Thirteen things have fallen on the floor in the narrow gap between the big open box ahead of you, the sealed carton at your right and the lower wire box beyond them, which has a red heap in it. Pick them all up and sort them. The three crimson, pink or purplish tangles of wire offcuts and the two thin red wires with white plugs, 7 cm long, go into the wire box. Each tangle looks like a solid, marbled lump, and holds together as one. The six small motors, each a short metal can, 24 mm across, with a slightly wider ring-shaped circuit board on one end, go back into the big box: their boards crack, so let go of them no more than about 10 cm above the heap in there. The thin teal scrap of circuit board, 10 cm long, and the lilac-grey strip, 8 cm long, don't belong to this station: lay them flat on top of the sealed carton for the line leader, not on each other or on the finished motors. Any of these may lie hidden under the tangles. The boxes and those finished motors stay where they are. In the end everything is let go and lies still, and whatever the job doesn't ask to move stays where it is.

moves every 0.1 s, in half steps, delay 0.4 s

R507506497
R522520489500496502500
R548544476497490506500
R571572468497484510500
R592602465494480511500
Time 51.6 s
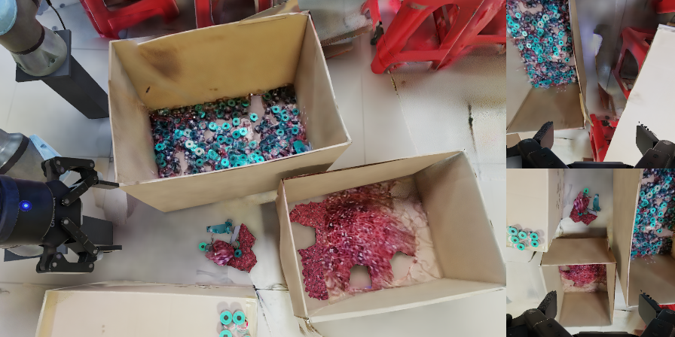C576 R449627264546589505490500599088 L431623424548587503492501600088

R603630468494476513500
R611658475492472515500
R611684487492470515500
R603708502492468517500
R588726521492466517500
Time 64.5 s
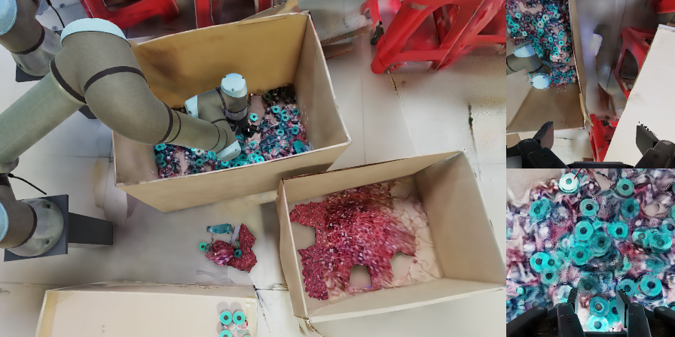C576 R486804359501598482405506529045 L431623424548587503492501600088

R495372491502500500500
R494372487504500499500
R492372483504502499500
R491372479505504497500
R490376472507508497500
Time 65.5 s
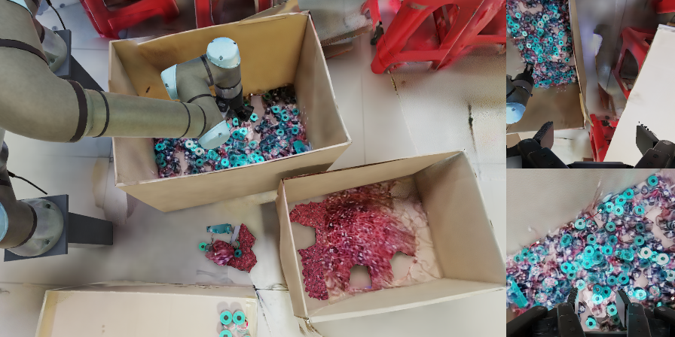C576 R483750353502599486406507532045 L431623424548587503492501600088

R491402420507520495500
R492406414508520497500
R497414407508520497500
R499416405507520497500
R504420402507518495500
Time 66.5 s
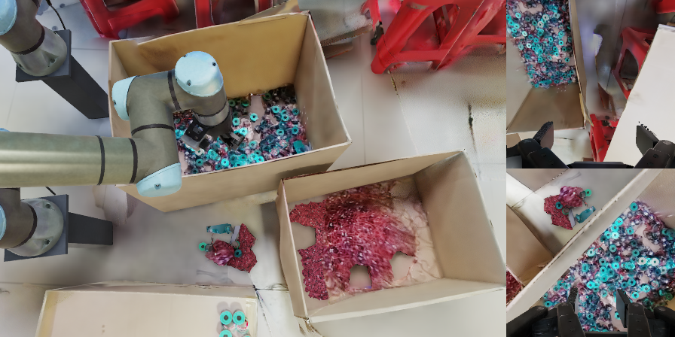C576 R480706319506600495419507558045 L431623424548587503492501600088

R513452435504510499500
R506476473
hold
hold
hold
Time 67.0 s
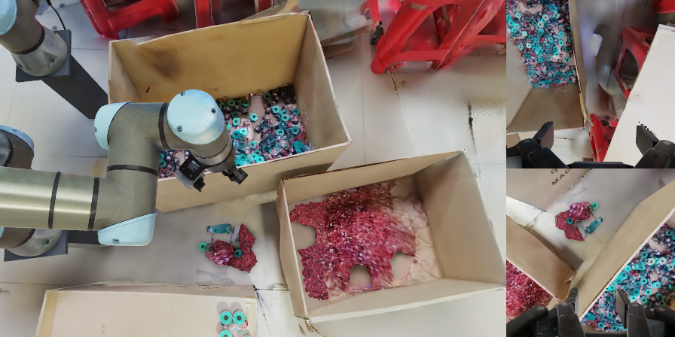C576 R483690297507600500427505568045 L431623424548587503492501600088

R507508497
R521540491500504500500
R543586480500510502500
R557638468501518504500
R563682456501524504500
R558718450501528504500
R540746445501530504500
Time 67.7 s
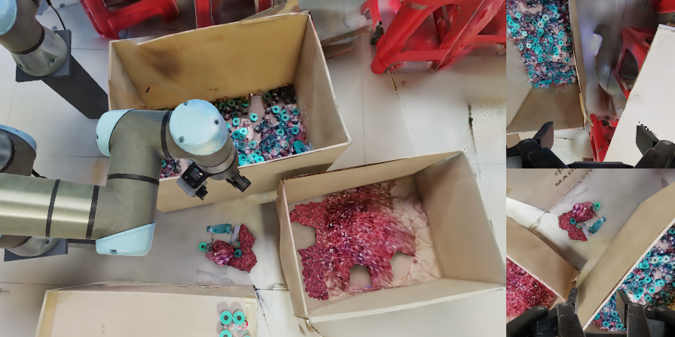C576 R486693294508600500428505570045 L431623424548587503492501600088

R518762444501532504500
R489770446501534504500
R464766453503534507500
R437752459503532507500
R422726469501528504500
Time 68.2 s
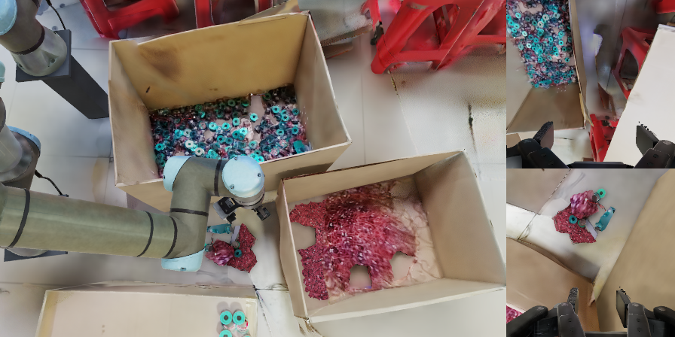C576 R498737284505600500443503582045 L431623424548587503492501600088

R412694477501526504500
R417658484501522504500
R431616490501518504500
R454570496500510502500
R476532497
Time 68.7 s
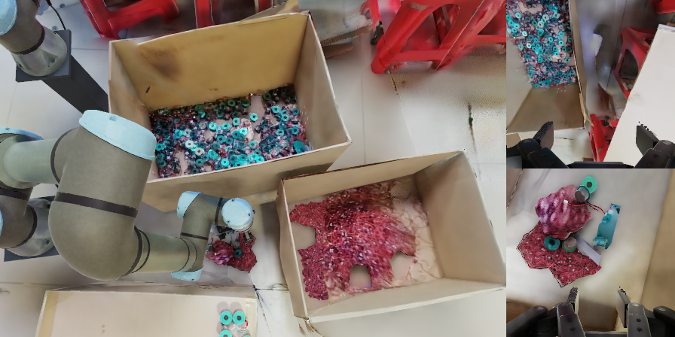C576 R488793275502600501465500594045 L431623424548587503492501600088

R492510499
R496502499
R496502499
R496502499
hold
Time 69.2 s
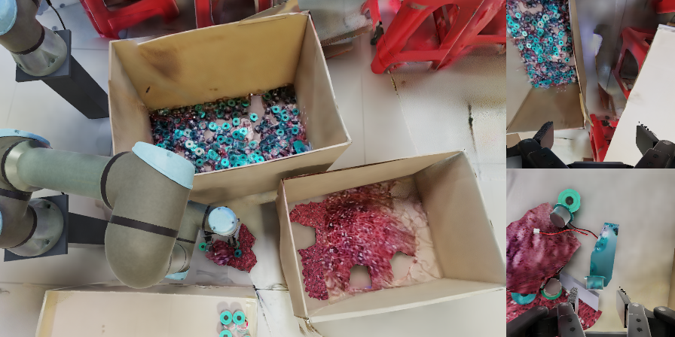C576 R477813273500600501474499597045 L431623424548587503492501600088

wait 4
R502512500
R506524499
R508522499
R504522501
R502524502
R502532502
R502532500
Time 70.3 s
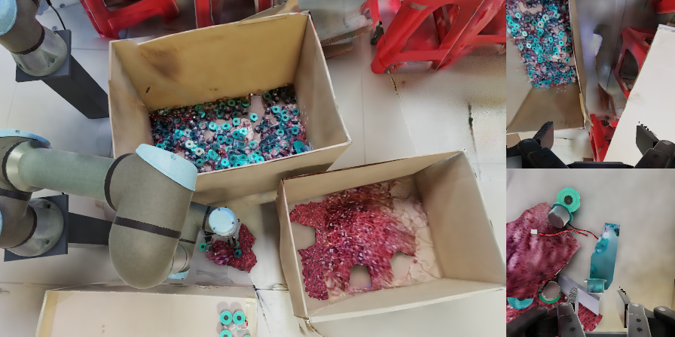C576 R477816273500600501475499597045 L431623424548587503492501600088

R500526500
R502522500
R502512500
R502508500
R500502500500500500460
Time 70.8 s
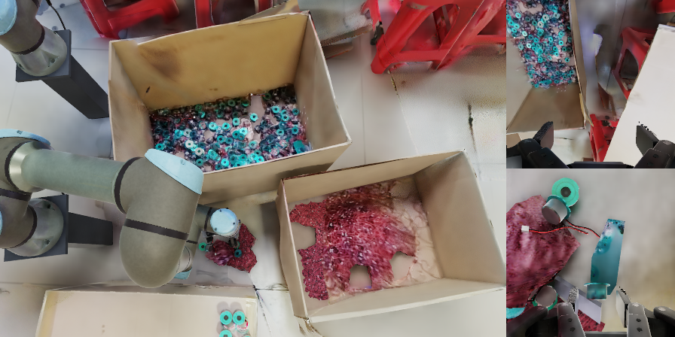C576 R477822273500600501475499597045 L431623424548587503492501600088

R502502500500500500460
R502500500500500500460
R502500500500500500475
R500500502500500500477
R500500502500500500477
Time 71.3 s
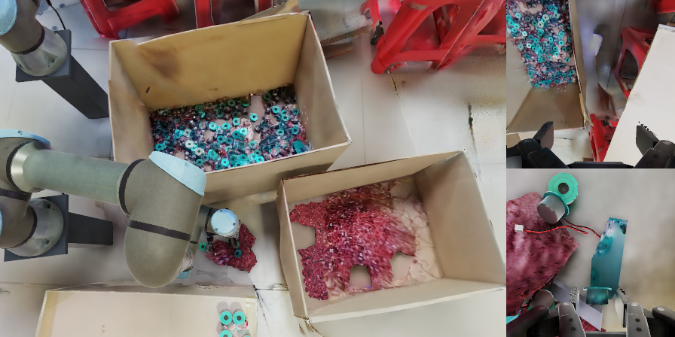C576 R477824273500600501475499597034 L431623424548587503492501600088

R500500502500500500477
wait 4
R500476500
R500450500
R502408498
R504386499
R504370501
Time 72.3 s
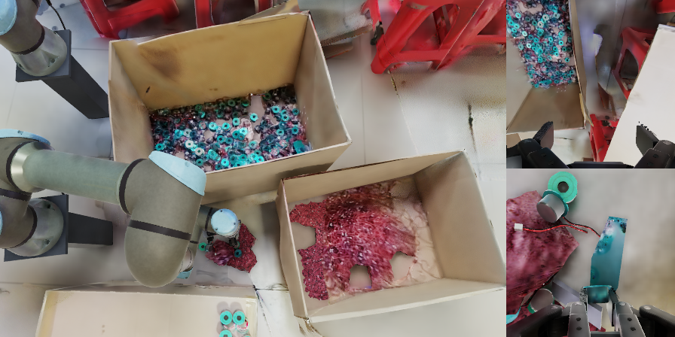C576 R477824273500600501475499597024 L431623424548587503492501600088

R504372501
R504372503
R504376501
R504376503
R504376503
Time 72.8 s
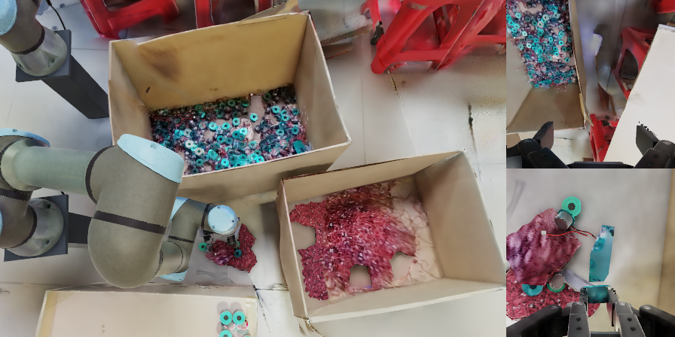C576 R477803273499600501475499597024 L431623424548587503492501600088

R503374507
R505374507
R505374509
R505372509
R504374513
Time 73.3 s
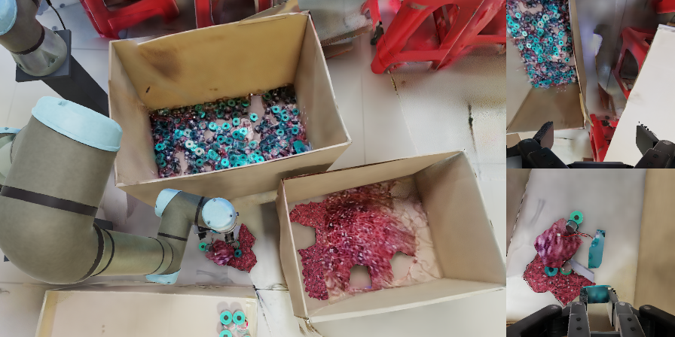C576 R478775274499600501475499597024 L431623424548587503492501600088

R506376515
R507378519
R507380521
R506382529
R505382535
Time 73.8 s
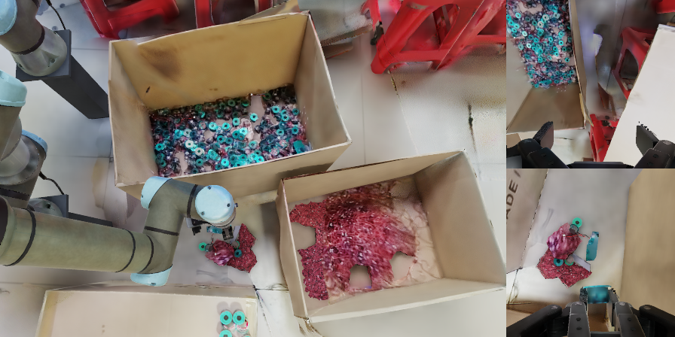C576 R478747276499600501475499597024 L431623424548587503492501600088

R505384547496500499490
R504386557492500499490
R500394573486500500490
R497400580484500500490
R495410590484500502490
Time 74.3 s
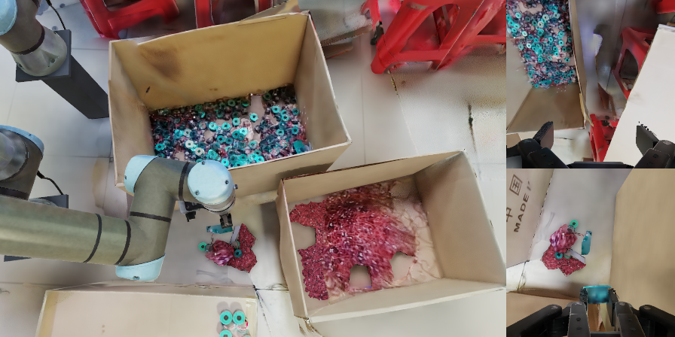C576 R479720283499600501475499597024 L431623424548587503492501600088

R493416594484500502490
R488422601484500502490
R486424601482500501490
R483426603484500502490
R482428600484500502490
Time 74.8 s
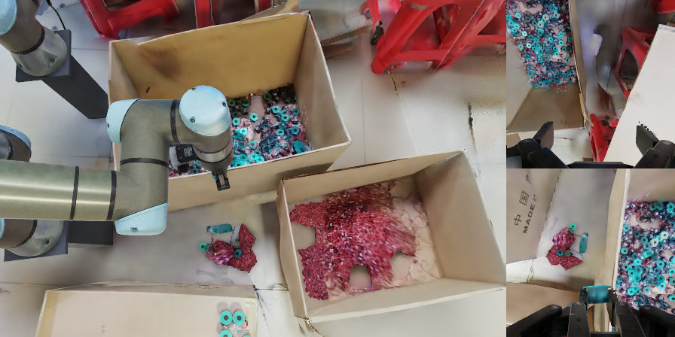C576 R479698300498599490475509596024 L431623424548587503492501600088

R480426600486500502490
R480424598486500502490
R487452563492500501490
R494480527
hold
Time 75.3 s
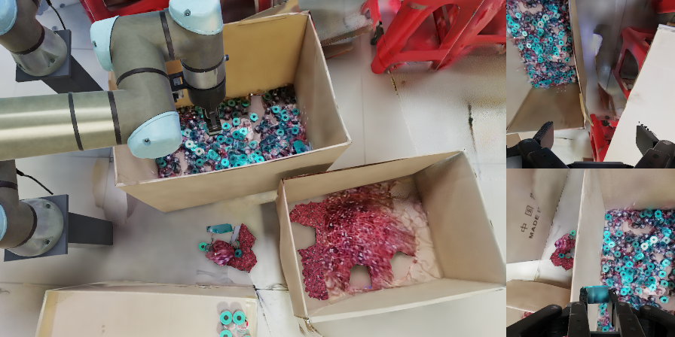C576 R475681323497597477474522594024 L431623424548587503492501600088

hold
hold
R508510503
R526544516
R550598533502500500490
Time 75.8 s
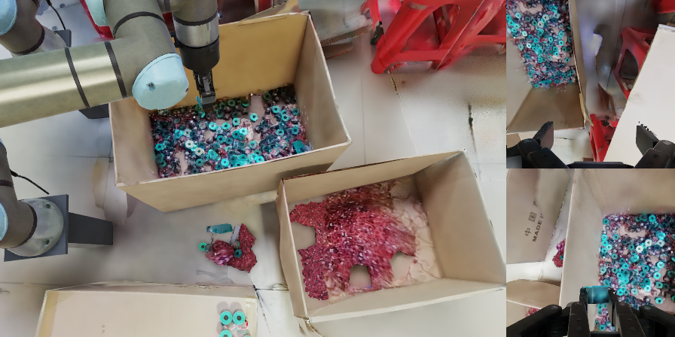C576 R473673333496596472474526593024 L431623424548587503492501600088

R565654552
R572700565504500499490
R565740570504500499490
R551772568506500499490
R530792561
R505800551506500501490
R480792540
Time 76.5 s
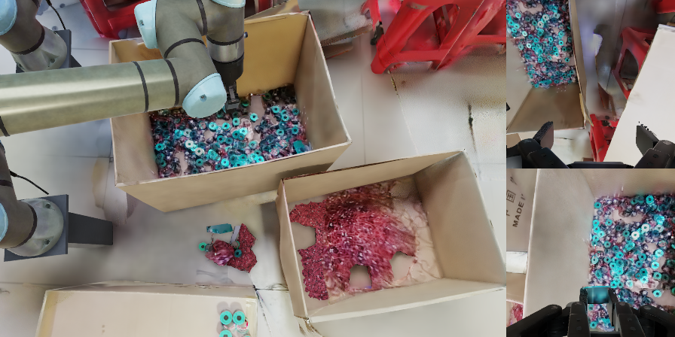C576 R485703343497597474475524594024 L431623424548587503492501600088

R458776526506500501490
R445746516
R440704508
R447654503502500500490
R464594499
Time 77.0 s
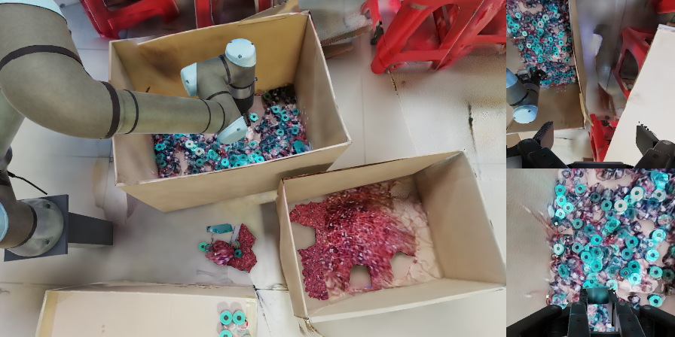C576 R489767355497598478475521595024 L431623424548587503492501600088

R482542497
R492512499
R496502499
hold
hold
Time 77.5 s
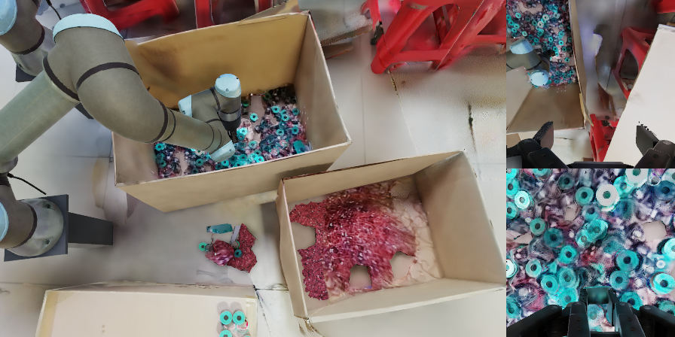C576 R479805356498598480475519595024 L431623424548587503492501600088

hold
hold
R500500500500500500521
R500500500500500500521
R500500500500500500521
R500500500500500500512
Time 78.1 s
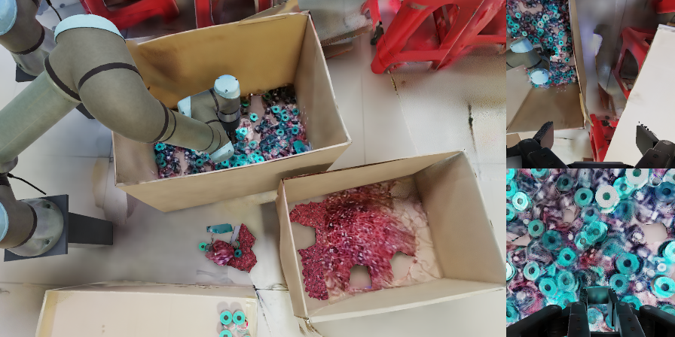C576 R478805356497598480475519595024 L431623424548587503492501600088

hold
hold
hold
hold
hold
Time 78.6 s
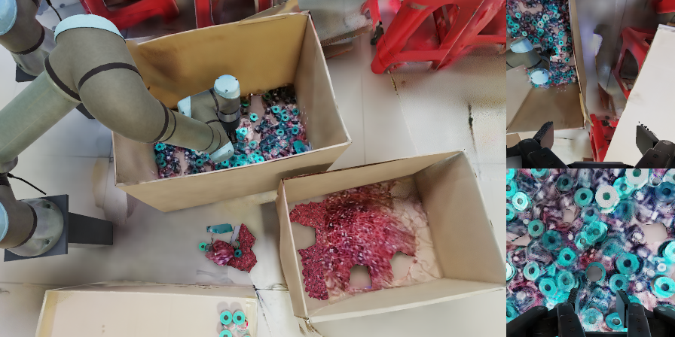C576 R478805356497598480475519595044 L431623424548587503492501600088

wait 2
R500476500
R500450500
R502408500
R502384500
R503368496
R503370494
R503372490
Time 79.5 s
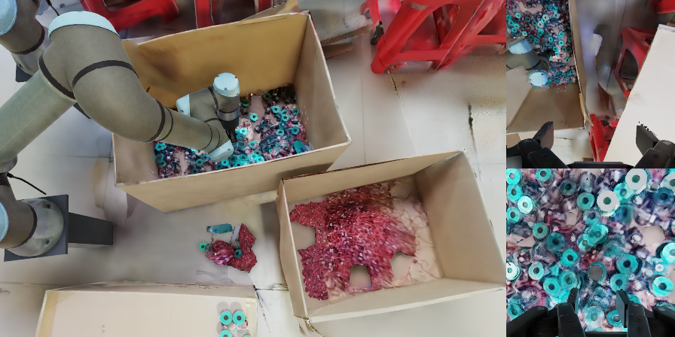C576 R477800356497598480475519595044 L431623424548587503492501600088

R504372488
R503370482
R503370478
R504372470
R505376466
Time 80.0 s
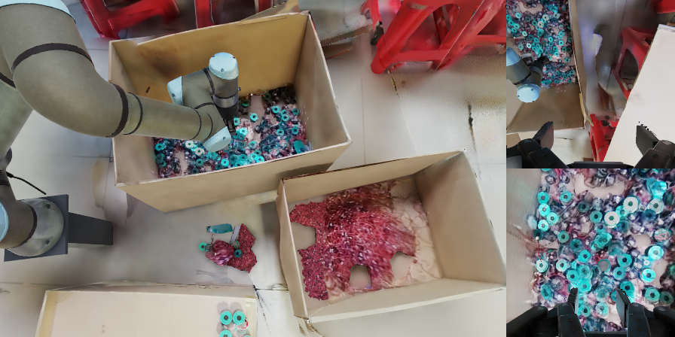C576 R478773355497598480475519595044 L431623424548587503492501600088

R506378456503502496500
R507380450505502495500
R509386439507502493500
R510390433509502493500
R511398423509502493500
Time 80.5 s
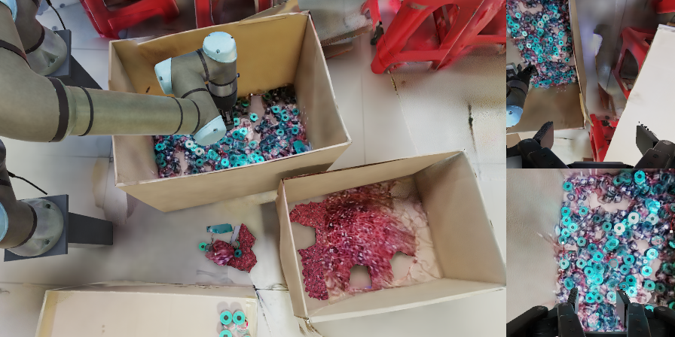C576 R478744349497598480475518595044 L431623424548587503492501600088

R511402419509502491500
R513408411509500491500
R513412407509502491500
R516416403509502491500
R514420401509502491500
